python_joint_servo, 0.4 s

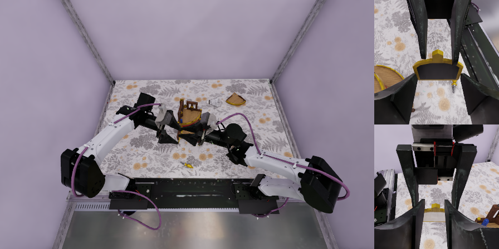R joints 50 69 33 45 -25 4, 193 41 271, 25 96 14, 97 -25 0, 29. L joints -22 80 64 -49 74 64, 200 62 226, -24 -94 -25, -97 25 0, 64. Camera -121 10 858, 51 2 -86, 1 -100 -2
right.servo_j([0.869, 1.213, 0.577, 0.793, -0.435, 0.072])
right.gripper.move(0.029)
left.servo_j([-0.379, 1.395, 1.114, -0.856, 1.284, 1.118])
left.gripper.move(0.064)

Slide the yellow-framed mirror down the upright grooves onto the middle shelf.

right.servo_j([0.861, 1.213, 0.579, 0.788, -0.450, 0.081])
right.gripper.move(0.000)
left.servo_j([-0.379, 1.394, 1.114, -0.858, 1.285, 1.118])
left.gripper.move(0.022)
